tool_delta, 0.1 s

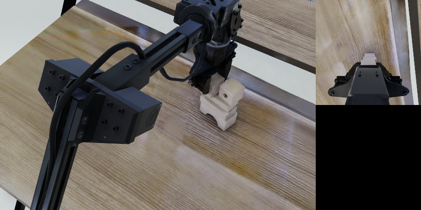R 89 510 432, 0 100 0, 76 0 65, 29. Camera 593, 0 80 60, 100 0 0

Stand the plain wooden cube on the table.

R500501498500500501471
